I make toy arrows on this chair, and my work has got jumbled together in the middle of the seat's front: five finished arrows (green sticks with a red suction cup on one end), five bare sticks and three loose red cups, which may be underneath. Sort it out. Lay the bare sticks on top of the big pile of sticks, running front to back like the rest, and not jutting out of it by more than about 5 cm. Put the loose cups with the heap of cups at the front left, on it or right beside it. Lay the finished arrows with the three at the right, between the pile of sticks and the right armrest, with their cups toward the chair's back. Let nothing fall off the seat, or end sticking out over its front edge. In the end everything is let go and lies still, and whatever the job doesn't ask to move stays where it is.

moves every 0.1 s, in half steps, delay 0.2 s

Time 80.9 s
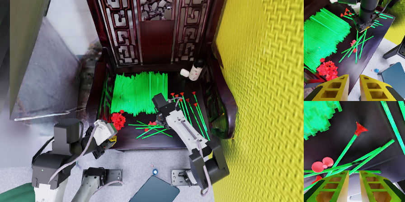C569 R512711298503600504591499458014 L458657275559571539557497418013

R452480486507566502500
R450480488508568504500
R452484486508568504500
R451486485505568504500
R451488485505568504500
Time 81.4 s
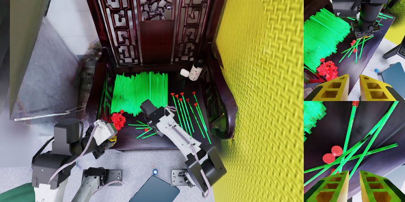C569 R501710291504600505569501427014 L458657275559571539557497418013

R452488486507566502500
R466488496507550502500
R476494495504538499500
R485500497503528498500
R485504494503520498500
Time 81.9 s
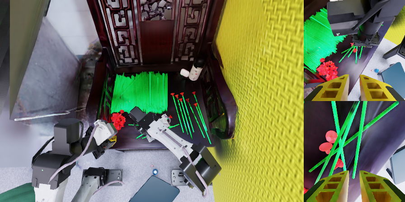C569 R494711286505600504545501411014 L458657275559571539557497418013

R488504494503516498500
R495502496502514499500
R500506500502510499500
R501510502502508499500
R501516502500506497500
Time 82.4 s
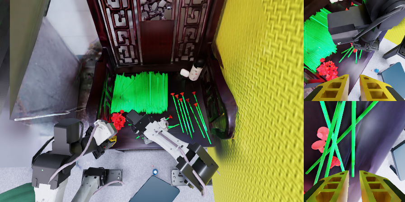C569 R492713284506600503537500407014 L458657275559571539557497418013

R503518500500506497500
R503514500
R504508499
R503502500
hold
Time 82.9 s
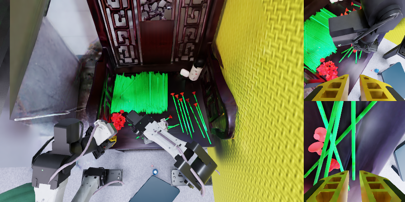C569 R492715284507600503536500407014 L458657275559571539557497418013

hold
hold
hold
hold
R510508507500504497505
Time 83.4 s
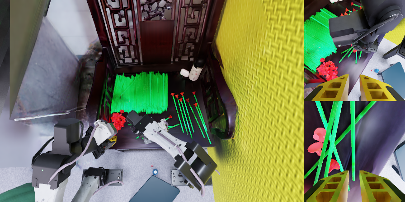C569 R492715284507600503535501406014 L458657275559571539557497418013

R515516513500506497505
R514524512500506500500
R513526507
R512526506
R509524506
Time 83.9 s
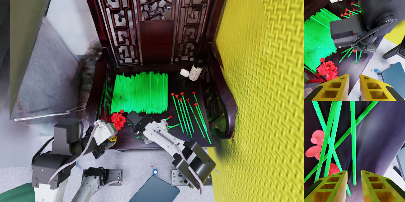C569 R492719285507600504534501406018 L458657275559571539557497418013

R508520507
R505514504
R500510500500500500500
R496508498500498500500
R496506498
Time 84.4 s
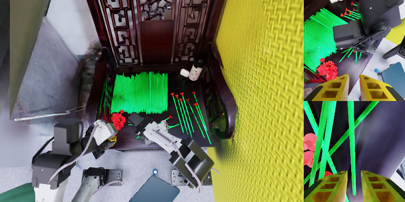C569 R493723284508600504533501406018 L458657275559571539557497418013

R497508500
R497508500
R498506501
hold
hold
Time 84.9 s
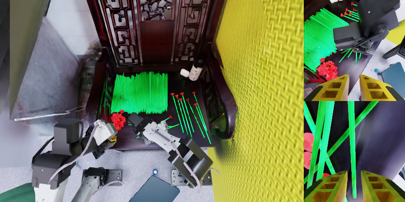C569 R492724284508600503534501406018 L458657275559571539557497418013

hold
hold
R498500501500498500482
R500500500500498500482
hold
hold
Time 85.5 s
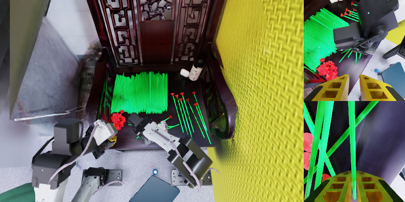C569 R492724284508600503534500406004 L458657275559571539557497418013

hold
R489476509504498505497
R481452517509498508497
R481432517510500510497
R481414517510500510497
R487424513507500510497
R490444507505498506497
R498462501501498502497
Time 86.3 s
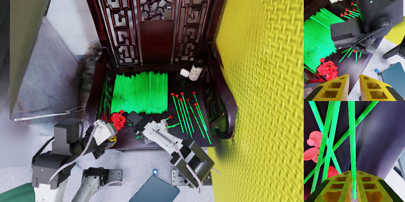C569 R492717285508600504534501406004 L458657275559571539557497418013

R500468500501500502497
R492470506
R489470509505500506497
R489470511505500506497
R487472510505498506497
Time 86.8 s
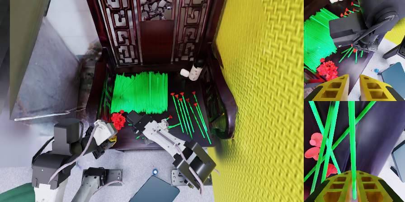C569 R493716283510599501534498406004 L458657275559571539557497418013

R487474510506500508497
R489474509505500506497
R490476507505500506497
R492482506504500505497
R497492502
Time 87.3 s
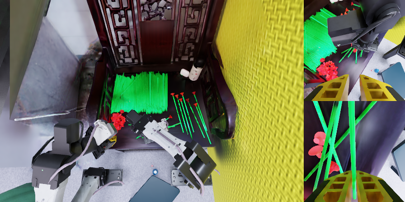C569 R492713284509600503534500406004 L458657275559571539557497418013

hold
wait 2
R501490522502496503497
R503482543504490505497
R506480561504476505497
R514488567501466502497
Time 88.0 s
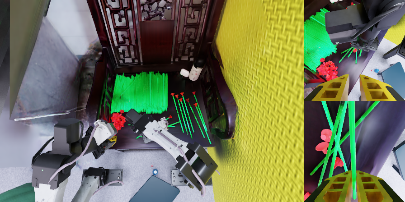C569 R491711287506600505536503407004 L458657275559571539557497418013

R519500564498454497497
R519510564494446495497
R520514565492442493497
R518514567492442493497
R515516566494440495497
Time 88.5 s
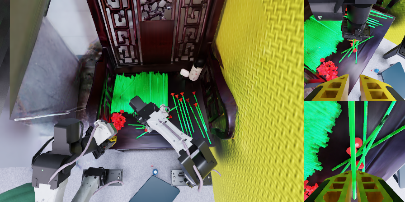C569 R493706301503600510557506418004 L458657275559571539557497418013

R515518566494440495497
R517520565492440496497
R517520565492440496497
R514522565492440496497
R514524565493440498497
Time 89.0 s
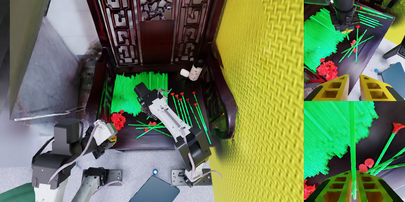C569 R496705315502599510582504443004 L458657275559571539557497418013

R514526565493440498497
R517528565493440498497
R515534566493440498497
R516538563493442498497
R512536541493458498497
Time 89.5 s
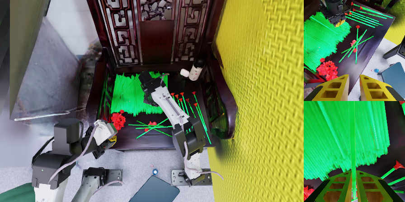C569 R499705329501599511597502475004 L458657275559571539557497418013

R510544533494472499497
R508548527493482500497
R508546527493490500497
R504550515491494502497
R498548501491496502497
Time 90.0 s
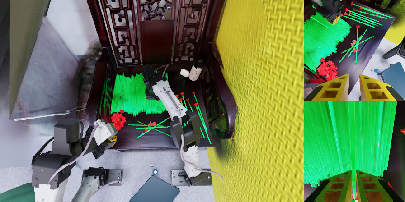C569 R500709336501599510600500495004 L458657275559571539557497418013

R495546496491496502497
R496550491491498502497
R495554486490498500497
R497558480486498498497
R497556480486498498497
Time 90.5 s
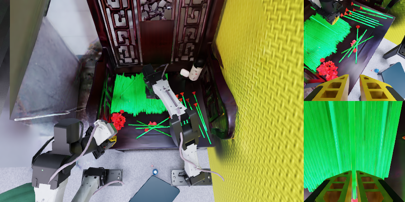C569 R500710338500599511600500497004 L458657275559571539557497418013

R495554481487498500497
R495554481487498500497
R495550481487498500497
R495546484487498500497
R496546485487498500497
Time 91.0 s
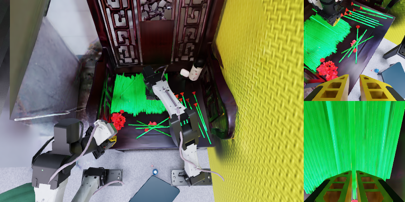C569 R500712337501599510600500497004 L458657275559571539557497418013

R496546485487498500497
R497540487490498500497
R497524490493498500497
R498506497
hold
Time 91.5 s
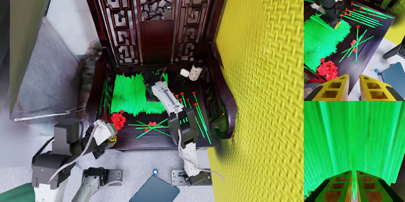C569 R500717335501600505600499498004 L458657275559571539557497418013

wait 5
R500496503
R500496503
R500496503
R500496503503500500515
R500496503503502500515
R500496503503502500511
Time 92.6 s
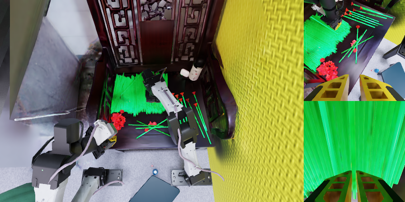C569 R499718334501600504600499498008 L458657275559571539557497418013

R500496503
R500496503
R498496501
R494468509507500502500
R492438516512500506500
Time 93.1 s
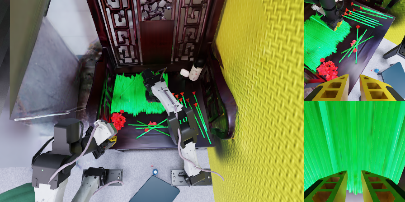C569 R499718335501600504600499498018 L458657275559571539557497418013

R492420506512502506500
R494414492509502506500
R497430460505508504500
R498448438504514505500
R503470415497520502500
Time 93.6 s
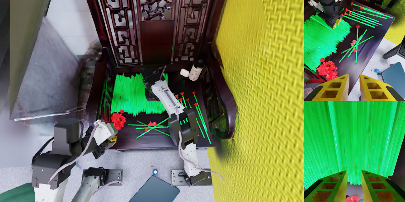C569 R498710334500600506600500498018 L458657275559571539557497418013

R505486428496518501500
R504492429496520501500
R503492422497522502500
R504488419497524502500
R499486420498524504500
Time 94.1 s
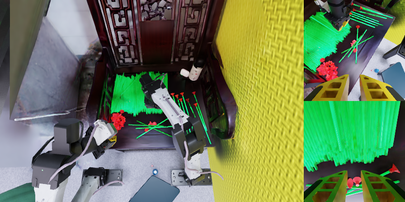C569 R499708319501600504599500489018 L458657275559571539557497418013

R500490427498524504500
R503496442498520504500
R504504452500516503500
R506508458498514501500
R505508461497510500500
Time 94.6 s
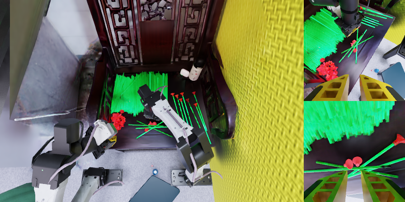C569 R498707307499600503598501479018 L458657275559571539557497418013

R505512474498508501500
R505512484498506501500
R507514487
R506514488
R507516487496504498500
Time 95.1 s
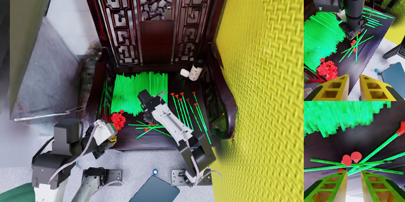C569 R497711303499600502597501475018 L458657275559571539557497418013

R507518487495504496500
R509520488495502496500
R509520488495502496500
R509518486495502496500
R507518487495502496500
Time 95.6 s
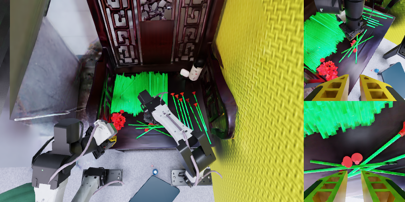C569 R497712303499600502597502475018 L458657275559571539557497418013

R507516487495502496500
R507516487495502496500
R507516487495502496500
R507512490
R505508494
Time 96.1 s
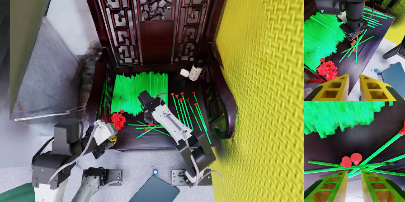C569 R498712302499600502597501475018 L458657275559571539557497418013

R503506498
hold
hold
hold
hold
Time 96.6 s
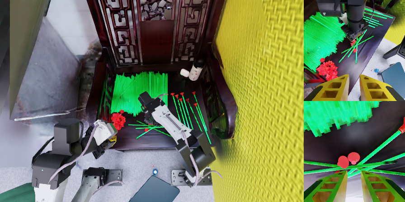C569 R498714301500600500597500474018 L458657275559571539557497418013

hold
R500504500500500500506
R500510500500500500506
R501516502
R503520500
R503522500
R502520499
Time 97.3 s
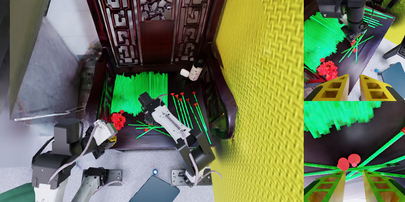C569 R498716301500600500597500474024 L458657275559571539557497418013

R503518500
R503512500
R501510502
R501512502
R501512502
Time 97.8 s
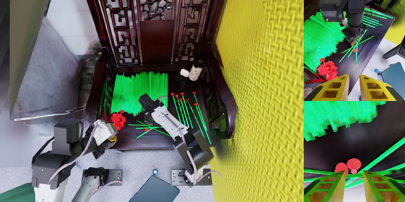C569 R498719301500600500597500474024 L458657275559571539557497418013

R501510502
R501506502
hold
hold
hold
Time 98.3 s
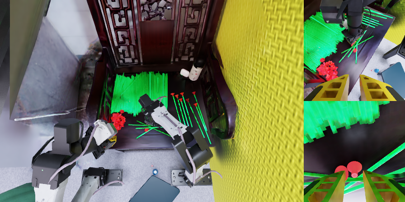C569 R498721301500600500597500474024 L458657275559571539557497418013

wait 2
R503502500500500500477
R503502500500500500477
R502500499500500500494
R502500499500500500495
hold
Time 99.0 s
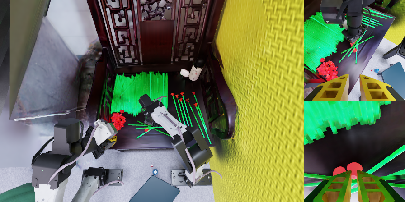C569 R498722302500600500597500474005 L458657275559571539557497418013

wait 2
R494474509505498504497
R487448520510498507497
R488428517510500507497
R486410521513500507497
R486416521513500507497
R491434517509500506497
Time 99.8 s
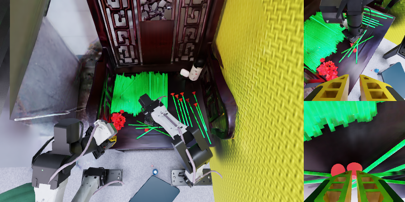C569 R499718301501600498597499474004 L458657275559571539557497418013

R496452508504500502497
R496462508
R491464514508500504497
R489464519509500506497
R489466519509500506497
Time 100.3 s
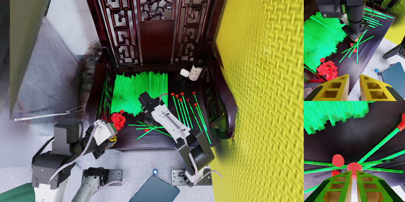C569 R499714300502600497597497474004 L458657275559571539557497418013

R489466519510500507497
R489466519509500506497
R491470514509500506497
R494476512508500504497
R499486506
